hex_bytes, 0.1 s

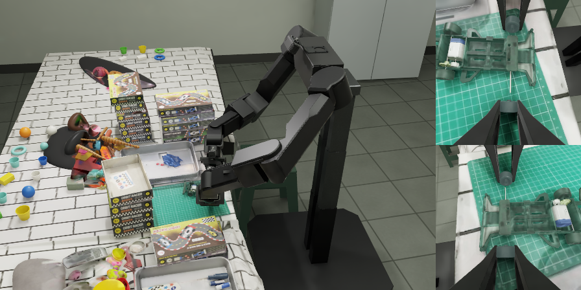R -20 1207 1513, -3 67 -74, -100 2 5, 19. L -27 1204 1394, 1 79 61, 100 0 -2, 19. Camera 1222, 0 56 83, 100 0 0

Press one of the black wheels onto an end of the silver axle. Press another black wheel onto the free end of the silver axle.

7F87F6807800800800E18819804814800800800EA6
